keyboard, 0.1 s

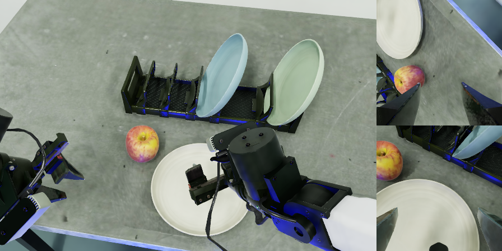R 56 516 306, -32 64 70, 90 -1 43, 88. L -193 484 240, 47 83 30, -70 56 -44, 44. Camera 614, 0 80 60, 100 0 0

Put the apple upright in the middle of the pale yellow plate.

R> a6 f1 w1 k1 q1
